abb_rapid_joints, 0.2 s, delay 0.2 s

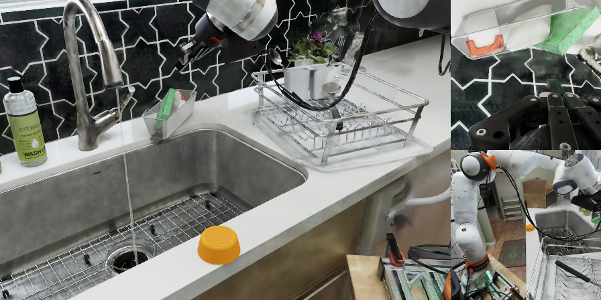R joints -15 15 -30 -104 51 152 -52, 576 -506 426, 64 -26 -72, 46 89 8, 0. Camera 353 520 733, 9 -88 -46, -99 -11 0
MoveAbsJ [-15.5,15.3,-29.8,-103.7,51.4,152.3,-51.6], vmax, fine, tool0;
g_MoveTo 0.1;

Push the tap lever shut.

MoveAbsJ [-15.1,21.3,-29.3,-95.4,48.1,145.3,-43.8], vmax, fine, tool0;
g_MoveTo 0.0;
